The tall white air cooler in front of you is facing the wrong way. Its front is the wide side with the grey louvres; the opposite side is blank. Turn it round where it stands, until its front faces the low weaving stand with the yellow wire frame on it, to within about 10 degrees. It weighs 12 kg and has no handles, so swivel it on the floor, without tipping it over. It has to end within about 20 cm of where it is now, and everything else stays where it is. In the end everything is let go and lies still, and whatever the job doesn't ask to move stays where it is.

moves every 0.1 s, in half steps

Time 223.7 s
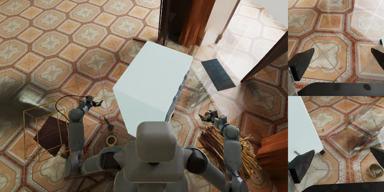C561 R624817383468557576593502537101e629773237 L398812414528557577593503464102e392782267

R490500509500502500460 L511500487500500500460
R481500518500504500460 L522500474500502500460
R464496534502500501460 L537502456500506500460
R459496543502496501460e528486534 L542502443501508498460e493478442
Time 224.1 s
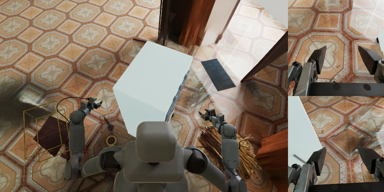C561 R620817387469557576593502536055e630774240 L403812408530557577592502462055e392782262

R461496543502496501460e536474536 L542502443501508498460e490470441
R465500543503492499460 L536506441499512502460
R463502544502486501467 L540502438500514500467
R465498549504486501480 L538502435500514500480
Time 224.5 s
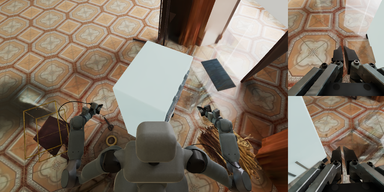C561 R612816396464555575591501542003e636770249 L411812396537556574589502454003e392777251

R479500533502492501494e527476537 L526502458500508500494e495474462
R478502530502488501500e529470543 L526502458500510500500e492468463
R473504539502482501500 L533502446500514500500
R466502547504482501500 L541504434500516500500
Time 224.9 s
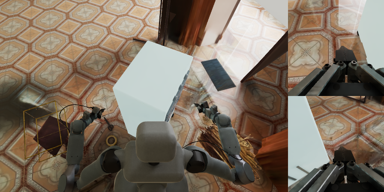C561 R606816404456553572586501552000e641767259 L417813386543556571585502447000e392773243

R482500532504490501500 L526502458500510500500
R480502531504488501500 L527502461501510498500
R471502538504482501500 L536500449501514498500
R466498547504478501500 L544504437500516500500e509476458
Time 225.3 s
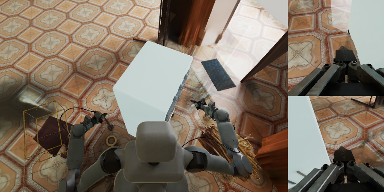C561 R599816410447551568579501561000e642768269 L423813376550555567579502439000e394771237

R482498532502486501500 L527500461500510500500e501478473
R479500533503486503500 L531502460501510498500
R467502537503480503500 L541502451501514498500
R462500546505478504500 L551504442498518499500
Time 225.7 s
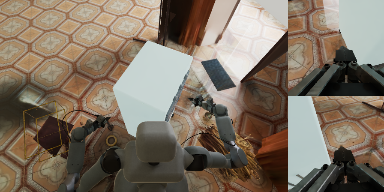C561 R593815417437548561570500572000e640771280 L431813367556555562573501432000e396768231

R480498531504488501500 L529500466500510500500
R478500526503486503500 L531500467500510500500
R466500530503478503500 L544502456501514498500
R461500537502478505500 L552502451501516498500
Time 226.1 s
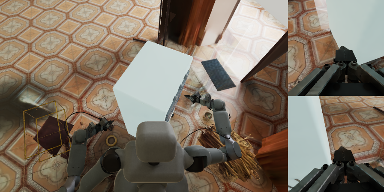C561 R586815422428545553559500580000e636775293 L439814359562554557567501426000e397765227

R461498537504476506500 L553502453501516498500
R458500534504474506500 L561502456501518498500
R466500530503478503500 L552502462498516499500
R468500523503480503500 L552502468498514499500
